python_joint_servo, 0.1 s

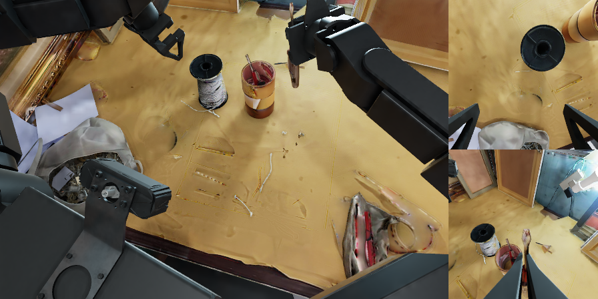R joints -90 38 85 -104 -88 -15 32, 637 -24 328, 57 69 -44, 78 -63 3, 4. L joints 105 -53 -104 106 101 33 -73, 571 260 239, 20 -7 -98, -30 -95 0, 99. Torso joints 20. Base. Camera 169 -177 759, 37 31 -88, 47 -88 -11
right.servo_j([-1.569, 0.661, 1.477, -1.813, -1.541, -0.261, 0.557])
right.gripper.move(0.004)
left.servo_j([1.829, -0.933, -1.812, 1.851, 1.760, 0.584, -1.268])
left.gripper.move(0.099)
torso.move(0.020)
base.move(0.000, 0.000, 0.000)

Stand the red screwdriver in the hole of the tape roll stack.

right.servo_j([-1.550, 0.638, 1.461, -1.828, -1.537, -0.307, 0.517])
right.gripper.move(0.000)
left.servo_j([1.884, -0.941, -1.868, 1.858, 1.795, 0.573, -1.254])
left.gripper.move(0.100)
